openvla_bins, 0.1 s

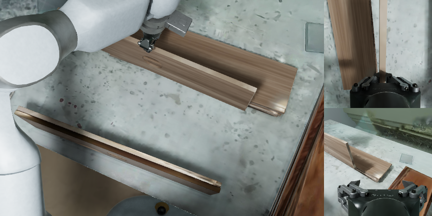R 479 146 804, -20 -59 78, 97 -22 8, 102. L -37 -175 987, -9 22 97, -44 87 -23, 15. Camera 1151, 0 -29 -96

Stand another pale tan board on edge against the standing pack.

128 128 128 128 128 128 255 125 152 129 126 126 128 0
